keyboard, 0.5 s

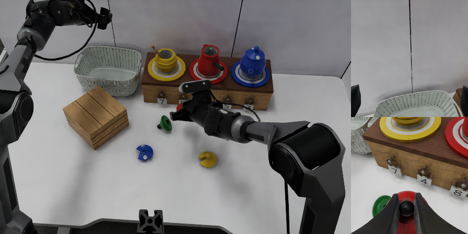R 33 755 626, -32 56 76, 94 8 34, 14. L -236 593 826, 24 56 80, 95 5 -32, 99. Camera 891, 0 79 61, 100 0 0

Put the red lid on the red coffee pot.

R> d52 r85 w75 k5 e3 l2 x14
